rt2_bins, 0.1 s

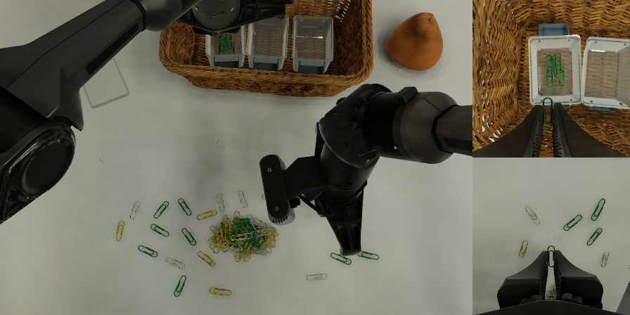R 238 -116 44, 0 -1 -100, -99 -10 0, 6. L 466 20 130, 36 0 -93, -5 -100 -2, 6. Camera -8 -1 724, 43 0 -91, -2 -100 -1

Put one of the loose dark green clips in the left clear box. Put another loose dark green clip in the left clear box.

0 128 128 128 128 128 128 255 132 128 117 128 128 129 255
